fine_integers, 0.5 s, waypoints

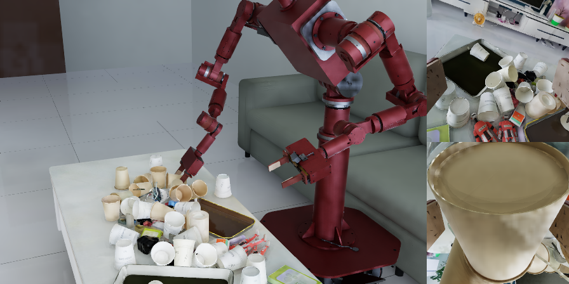R 407 -285 38, 61 -10 -79, 13 99 -3, 74. L 288 418 331, 94 -2 -35, 10 -95 31, 74. Camera 964 1673 955, -33 -88 -34, -94 35 0
40664,-28491,3799,1438,24774,-881,7400,28803,41766,33088,24001,3816,16580,7392

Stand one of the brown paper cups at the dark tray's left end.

41187,-28487,3116,1418,24775,-887,6870,28801,41763,33083,23993,3824,16587,7392
